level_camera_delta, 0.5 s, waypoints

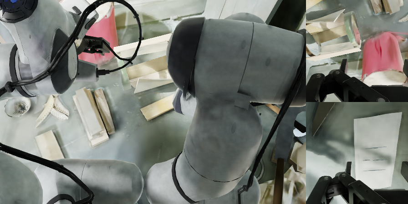R 208 916 433, 0 100 0, -74 0 -67, 79. L -199 526 483, 4 87 50, -100 2 4, 88. Camera 930, -2 86 51, 100 2 0

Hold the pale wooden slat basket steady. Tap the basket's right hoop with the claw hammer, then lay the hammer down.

R502471500500500500499 L504516513494496499473
